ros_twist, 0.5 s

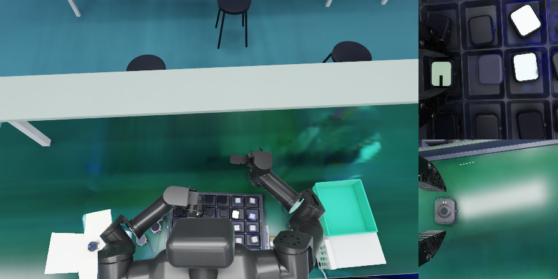R 438 -267 36, -1 0 -100, 98 -21 -1, 56. L 269 42 23, 0 0 -100, 14 99 0, 45. Camera 30 -19 1410, 42 -2 -91, -7 -100 -1

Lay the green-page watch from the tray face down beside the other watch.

right_twist: {linear: {x: 0.000, y: 0.000, z: 0.000}, angular: {x: 0.00, y: 0.00, z: 0.00}}
right_gripper: {position: 0.057}
left_twist: {linear: {x: 0.001, y: 0.006, z: -0.016}, angular: {x: 0.00, y: 0.00, z: 0.00}}
left_gripper: {position: 0.047}
